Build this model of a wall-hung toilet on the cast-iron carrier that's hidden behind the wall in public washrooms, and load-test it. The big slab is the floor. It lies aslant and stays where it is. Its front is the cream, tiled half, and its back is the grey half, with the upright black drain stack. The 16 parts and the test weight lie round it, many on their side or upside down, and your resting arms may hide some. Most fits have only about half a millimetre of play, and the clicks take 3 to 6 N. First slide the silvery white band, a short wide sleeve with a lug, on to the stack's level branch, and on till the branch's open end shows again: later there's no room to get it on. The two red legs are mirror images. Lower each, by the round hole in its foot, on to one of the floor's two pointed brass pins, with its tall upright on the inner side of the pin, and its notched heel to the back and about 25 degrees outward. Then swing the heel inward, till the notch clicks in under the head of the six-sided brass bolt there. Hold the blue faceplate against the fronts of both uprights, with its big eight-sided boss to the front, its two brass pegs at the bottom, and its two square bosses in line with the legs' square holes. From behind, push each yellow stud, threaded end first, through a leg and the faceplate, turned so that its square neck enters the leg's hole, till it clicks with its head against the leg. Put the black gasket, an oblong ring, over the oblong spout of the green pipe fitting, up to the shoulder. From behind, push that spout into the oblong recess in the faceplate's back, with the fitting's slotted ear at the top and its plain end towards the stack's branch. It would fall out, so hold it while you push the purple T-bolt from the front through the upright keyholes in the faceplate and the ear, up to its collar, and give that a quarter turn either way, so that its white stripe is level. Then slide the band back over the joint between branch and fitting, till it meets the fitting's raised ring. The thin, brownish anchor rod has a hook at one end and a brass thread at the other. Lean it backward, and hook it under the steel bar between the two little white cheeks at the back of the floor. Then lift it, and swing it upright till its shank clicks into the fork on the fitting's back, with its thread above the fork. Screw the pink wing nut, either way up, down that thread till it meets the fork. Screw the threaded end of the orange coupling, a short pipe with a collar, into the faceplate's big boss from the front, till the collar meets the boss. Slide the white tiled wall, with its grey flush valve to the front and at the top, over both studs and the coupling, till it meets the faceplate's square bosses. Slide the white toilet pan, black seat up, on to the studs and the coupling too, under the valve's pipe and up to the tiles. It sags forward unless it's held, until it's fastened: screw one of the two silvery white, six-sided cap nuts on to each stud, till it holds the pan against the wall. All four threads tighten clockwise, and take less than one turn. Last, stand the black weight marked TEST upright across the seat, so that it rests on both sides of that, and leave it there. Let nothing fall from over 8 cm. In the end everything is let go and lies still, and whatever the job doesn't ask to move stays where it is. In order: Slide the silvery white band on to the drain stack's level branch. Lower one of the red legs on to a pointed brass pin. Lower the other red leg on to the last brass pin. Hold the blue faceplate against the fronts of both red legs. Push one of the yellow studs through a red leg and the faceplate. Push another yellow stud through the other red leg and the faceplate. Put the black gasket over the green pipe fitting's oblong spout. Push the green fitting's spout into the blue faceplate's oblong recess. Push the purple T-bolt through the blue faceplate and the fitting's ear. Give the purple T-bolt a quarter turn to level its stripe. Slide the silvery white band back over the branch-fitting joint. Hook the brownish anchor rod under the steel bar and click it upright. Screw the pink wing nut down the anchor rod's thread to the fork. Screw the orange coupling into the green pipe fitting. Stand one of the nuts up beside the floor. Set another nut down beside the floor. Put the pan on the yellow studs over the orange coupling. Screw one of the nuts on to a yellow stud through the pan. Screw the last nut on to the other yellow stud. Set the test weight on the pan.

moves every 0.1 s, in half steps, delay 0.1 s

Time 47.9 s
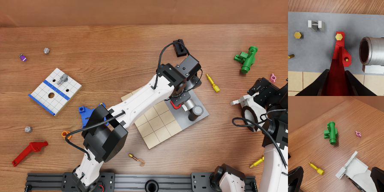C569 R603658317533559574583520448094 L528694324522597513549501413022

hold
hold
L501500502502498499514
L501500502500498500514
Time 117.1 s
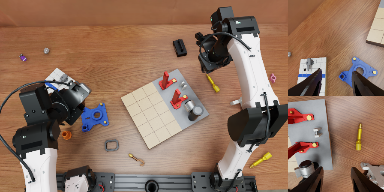C569 R557673344497600505591501542041 L439663312518573566574534442041

R554560502480498494500 L495490502493480485500
R551564501480496494500 L494492501493478484500
R550568504481496493500 L492492501492476482500
R562578505481498493500 L492494501489474481500
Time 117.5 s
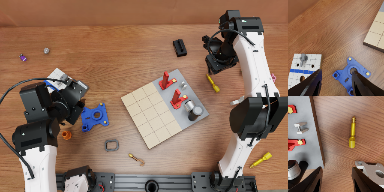C569 R566680345499600497591502541043 L439664312519575563582524447041

R551570501482498495500 L492492501493478485500
R544578491480496494500 L492492501493476485506
R539588489478496495500 L491494500491474484506
R544604485475498494500 L489498500487472482500
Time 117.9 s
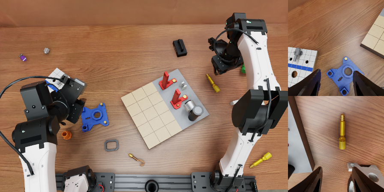C569 R574687348502600495592500540043 L439666311520577561588514454045

R533588481476498495500 L490494502492478486500
R523582474478498495500 L489494500492476486500
R515574476480498496500 L489494500491474484500
R513576475479498496500 L487496501490472483500
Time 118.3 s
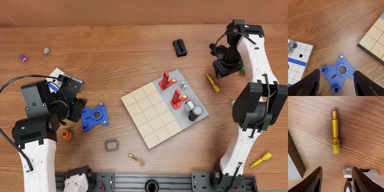C569 R579697348504599490592500539043 L439667311521579558593503462046

R510562474481498497500 L487500501486466480500
R506548475483498497500 L489504500483462477500
R505536478486498498500 L489504500482458475505
R504532480487498499500 L487506499480456474505
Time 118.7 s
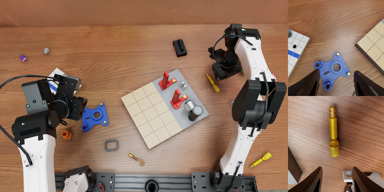C569 R580702347506599487592500539043 L439670310522582553597490476047

R502532479487498499500 L487506499480456476500
R502532479487498499500 L486504502483456477500
R503528481487500499500 L487500501488464483500
R501518488491500500500 L487502501486464484500
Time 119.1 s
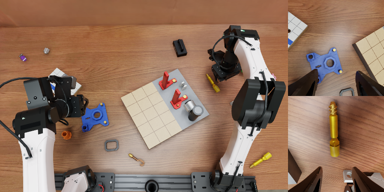C569 R580704346506599484592501540043 L439673309523585548597476496051

R502508495 L487506499484464485500
L487506501485466487500
L487498501492476493500
L487492501497484497500
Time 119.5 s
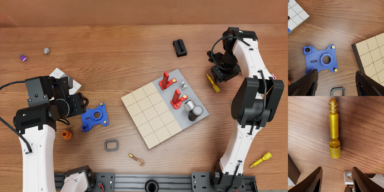C569 R581706345506598482592502540043 L439675309524586545594468512051

L489492500498490501500
L487492501498492501500
L488490503499494503500
L488490503501494502500
